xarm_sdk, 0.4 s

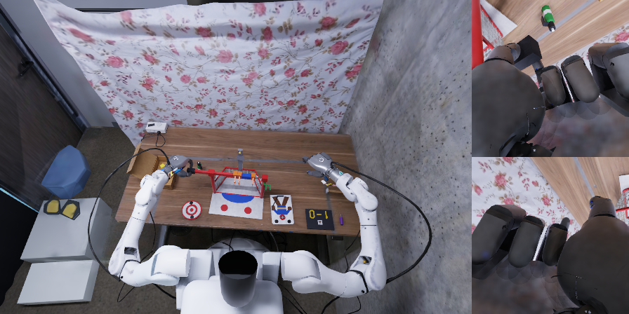R 519 -345 321, 41 13 -90, -86 -28 -43, 41, tips -43 -135 237, -42 -186 237, -13 -139 139, 5 -144 129, 24 -149 124. L 533 262 238, 13 -22 -97, 99 7 12, 18, tips -53 154 222, -53 181 224, -25 148 130, -6 152 122, 13 163 111. Camera -184 -19 1426, 56 3 -82, 3 -100 -1
right.set_servo_cartesian([519.1, -344.8, 321.2, -154.7, 0.1, -72.1])
right.set_gripper_position(366)
right.move_thumb(-42.9, -135.5, 237.0)
right.move_index(-41.7, -186.1, 237.0)
right.move_middle(-12.9, -138.7, 139.4)
right.move_ring(4.9, -143.6, 129.3)
right.move_little(24.0, -148.7, 123.8)
left.set_servo_cartesian([533.4, 262.4, 237.6, 173.1, 13.3, 92.6])
left.set_gripper_position(158)
left.move_thumb(-52.9, 154.0, 222.4)
left.move_index(-53.2, 181.0, 223.6)
left.move_middle(-24.9, 147.8, 130.1)
left.move_ring(-5.6, 151.8, 121.9)
left.move_little(12.6, 162.6, 111.0)

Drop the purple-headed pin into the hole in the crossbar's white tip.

right.set_servo_cartesian([518.9, -344.6, 321.0, -154.7, 0.1, -72.1])
right.set_gripper_position(396)
right.move_thumb(-42.7, -136.0, 236.9)
right.move_index(-41.7, -186.0, 237.0)
left.set_servo_cartesian([533.2, 252.8, 238.9, 173.1, 13.4, 92.5])
left.set_gripper_position(0)
left.move_index(-53.1, 180.7, 223.5)
left.move_middle(-24.9, 147.9, 130.0)
